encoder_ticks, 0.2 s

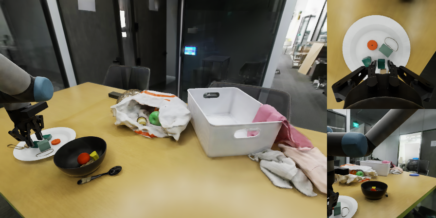R joints -150 -65 109 -133 -92 104, 423 385 41, 1 -4 -100, -96 -27 0, 36. Camera 115 -322 454, 83 34 -44, 37 -93 0
338,1303,3288,534,1000,3235,36

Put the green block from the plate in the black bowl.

302,1250,3314,559,1016,3455,52
